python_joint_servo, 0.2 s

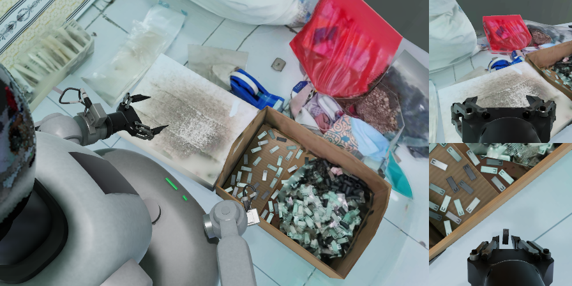R joints -47 55 -36 89 111 -6 63, 251 -152 6, 7 -3 -100, -43 -90 0, 24. L joints 112 -74 -29 -122 -10 16 -1, 291 211 233, 79 -12 -61, -16 -99 -1, 97. Camera 140 -198 1355, 18 20 -96, 75 -66 0
right.servo_j([-0.826, 0.962, -0.632, 1.557, 1.930, -0.101, 1.093])
right.gripper.move(0.024)
left.servo_j([1.955, -1.297, -0.514, -2.131, -0.169, 0.278, -0.017])
left.gripper.move(0.097)

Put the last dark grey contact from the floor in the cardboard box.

right.servo_j([-0.829, 0.965, -0.634, 1.544, 1.926, -0.101, 1.081])
